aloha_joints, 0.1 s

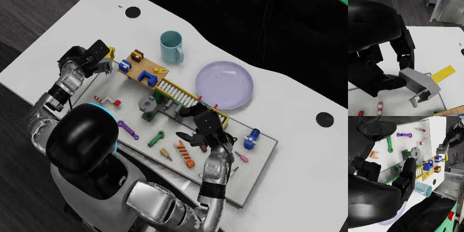R joints -19 -34 6 -18 14 36 34, 267 -49 233, -37 89 -26, 92 39 4, 49, tips -11 56 132, -11 115 131, -48 45 62. L joints -18 44 -3 3 -4 64 11, 335 313 134, 36 -36 -86, -67 -74 2, 2, tips 6 -86 126, 9 -90 126, -40 -46 63. Camera -286 -384 1383, 42 27 -86, 55 -84 0
[-0.310, 0.773, -0.056, 0.045, -0.078, 1.125, 0.184, 0.02, 0.006, -0.086, 0.126, 0.009, -0.090, 0.126, -0.040, -0.046, 0.063, -0.324, -0.602, 0.113, -0.318, 0.242, 0.631, 0.586, 0.48, -0.011, 0.056, 0.132, -0.011, 0.115, 0.131, -0.048, 0.045, 0.062]

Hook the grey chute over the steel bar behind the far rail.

[-0.281, 0.870, 0.017, -0.165, -0.133, 1.265, 0.105, 0.00, 0.006, -0.086, 0.126, 0.009, -0.090, 0.126, -0.040, -0.046, 0.063, -0.597, -0.633, 0.199, -0.046, 0.240, 0.665, 0.722, 0.30, -0.011, 0.060, 0.132, -0.010, 0.112, 0.130, -0.048, 0.045, 0.062]
